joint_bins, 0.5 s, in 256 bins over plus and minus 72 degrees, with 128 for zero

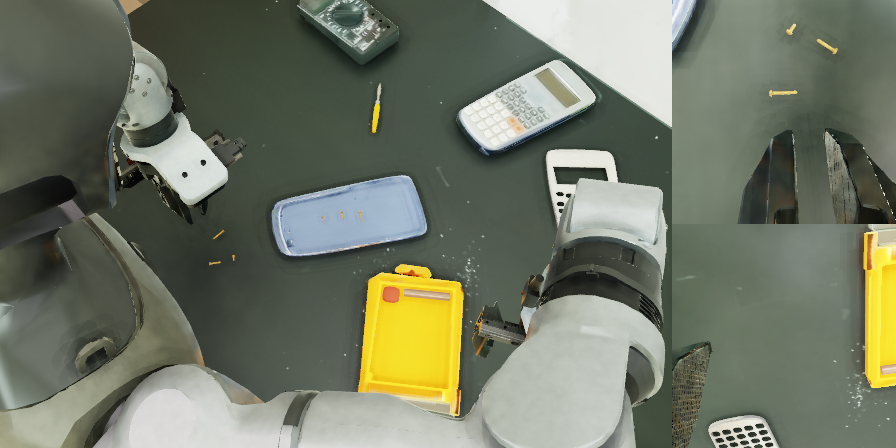R joints -115 -70 109 8 -79 -76 -13, 261 -222 110, -1 -1 -100, -50 86 0, 81. L joints -23 77 -31 -50 -13 55 -59, 154 129 39, -2 -34 -94, -100 3 2, 12. Camera 9 -247 695, 33 35 -88, 73 -68 0

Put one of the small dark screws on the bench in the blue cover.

128 128 128 128 128 128 128 255 124 128 123 129 132 127 125 35
